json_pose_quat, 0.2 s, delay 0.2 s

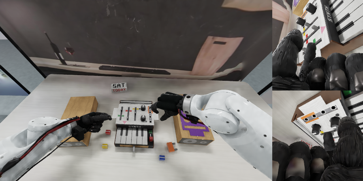R 414 -110 174, -24 36 -90, -90 -42 7, 23, tips -4 -125 183, -9 -165 182, -4 -125 121, 9 -128 111, 20 -126 100. L 420 115 143, 40 -90 15, 33 -1 -94, 18, tips 5 126 184, -1 162 182, 1 124 124, 13 124 111, 23 124 101. Camera 162 -14 613, 67 1 -74, 1 -100 -1
{"right": {"position": [0.414, -0.110, 0.174], "rotation": [0.086, -0.817, 0.532, 0.203], "gripper": 0.023, "thumb": [-0.004, -0.125, 0.183], "index": [-0.009, -0.165, 0.182], "middle": [-0.004, -0.125, 0.121], "ring": [0.009, -0.128, 0.111], "little": [0.020, -0.126, 0.100]}, "left": {"position": [0.420, 0.115, 0.143], "rotation": [0.267, -0.037, 0.650, -0.711], "gripper": 0.018, "thumb": [0.005, 0.126, 0.184], "index": [-0.001, 0.162, 0.182], "middle": [0.001, 0.124, 0.124], "ring": [0.013, 0.124, 0.111], "little": [0.023, 0.124, 0.101]}}

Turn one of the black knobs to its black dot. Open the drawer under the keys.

{"right": {"rotation": [0.087, -0.817, 0.533, 0.203], "gripper": 0.026}, "left": {"position": [0.414, 0.115, 0.149], "rotation": [0.268, 0.205, 0.653, -0.678], "gripper": 0.022, "thumb": [0.005, 0.126, 0.183], "index": [0.000, 0.162, 0.182]}}
